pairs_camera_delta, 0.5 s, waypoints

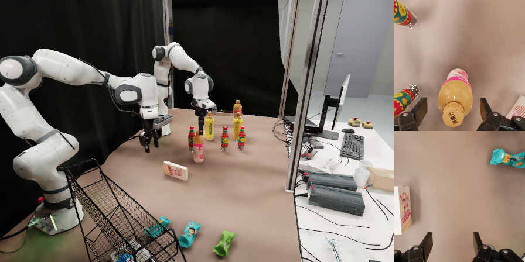R -217 83 1174, -1 92 38, -51 33 -79, 60. L 26 6 1517, 1 92 39, -1 39 -92, 76. Camera 805, 0 -92 -39

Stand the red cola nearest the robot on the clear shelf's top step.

R: position x=+0 y=+0 z=+0 rotation rx=+0.4 ry=-0.1 rz=-0.3 grip=+1 | L: position x=-34 y=-77 z=+65 rotation rx=+0.1 ry=-0.5 rz=+0.2 grip=-16
